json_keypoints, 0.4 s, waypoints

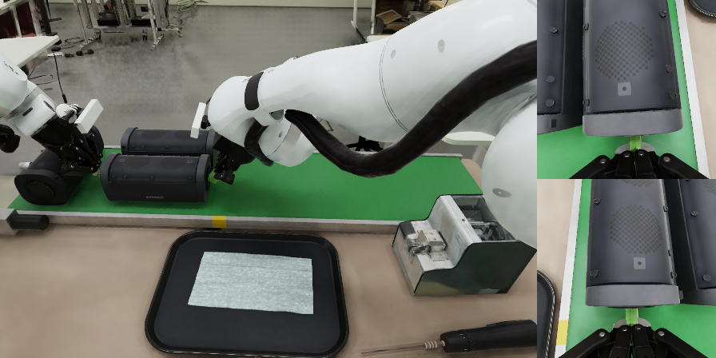R 588 116 80, 20 56 -81, 98 -4 21, 0. L 593 366 81, 6 -49 -87, -100 3 -8, 0. Camera -51 -4 576, 79 -1 -62, 0 -100 1
{"right": {"points": [564.6, 49.6, 176.6, 578.6, 116.9, 77.7, 598.2, 116.1, 81.9]}, "left": {"points": [586.0, 425.6, 185.3, 583.2, 366.6, 80.4, 603.1, 366.0, 82.1]}}

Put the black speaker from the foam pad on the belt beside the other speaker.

{"right": {"points": [561.8, 35.4, 189.3, 575.3, 103.9, 91.1, 594.9, 103.1, 95.3]}, "left": {"points": [586.0, 436.4, 195.5, 583.0, 376.0, 91.4, 603.0, 375.3, 93.2]}}
